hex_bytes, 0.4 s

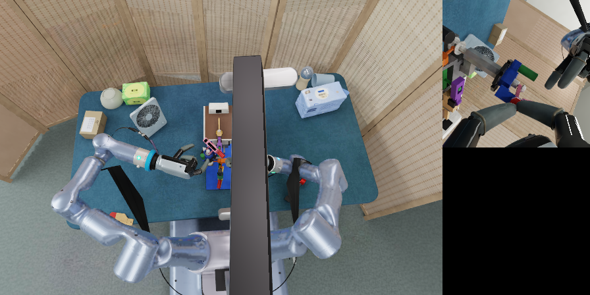R 11 921 326, -91 25 34, -38 -82 -42, 0, tips 2 85 127, 6 112 132, -7 87 84, -25 86 81, -44 91 80. L -78 880 332, 69 23 68, 70 3 -72, 62, tips -1 54 138, 0 135 146, 11 83 87, 29 84 82, 48 90 80. Camera 1253, 0 93 37, 100 1 0

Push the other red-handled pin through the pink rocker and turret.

7C97FD872800800800FFF8008008008008008008008008008008008008008008008008008008008008004C7800800800800800800800800800800800800800800800
